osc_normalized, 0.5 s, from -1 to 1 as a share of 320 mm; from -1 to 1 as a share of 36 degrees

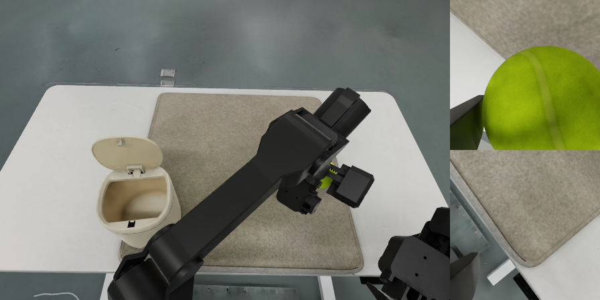R 177 -184 181, 43 16 -89, 80 -51 30, 70. L 358 -127 125, 31 -45 -84, 59 78 -20, 61. Camera 98 58 576, 55 2 -83, 7 -100 2

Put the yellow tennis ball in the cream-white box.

[0.000, 0.000, 0.000, 0.000, 0.000, 0.000, -0.63, 0.002, 0.017, 0.022, 0.002, -0.001, 0.018, -0.18]
